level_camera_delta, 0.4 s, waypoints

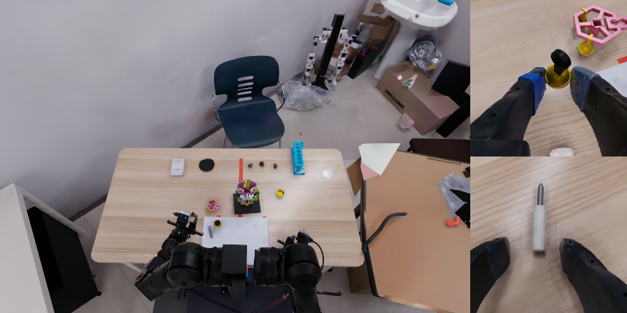R 266 1237 330, 36 65 67, 88 0 -47, 34. L -206 1184 425, 31 46 83, 94 -1 -35, 19. Camera 1249, -1 85 53, 100 2 0

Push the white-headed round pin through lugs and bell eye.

R503501503501500500466 L500500500500500500481
